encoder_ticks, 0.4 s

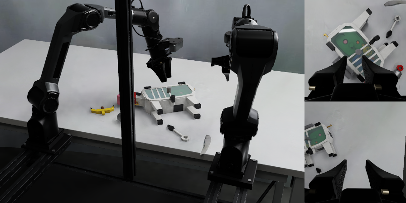R joints 15 62 -41 0 46 0, 247 -263 183, 47 6 -88, 13 -99 0, 44. L joints -30 118 -96 -18 64 70, 337 -9 111, -13 -36 -92, -98 18 6, 34. Camera -943 -322 740, 84 24 -49, 27 -96 0
2215,2751,1585,2045,2572,2047,44,1707,3387,955,1847,2776,2842,34

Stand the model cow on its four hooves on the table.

2215,2751,1585,2045,2572,2047,43,1773,3384,989,1791,2749,2708,35
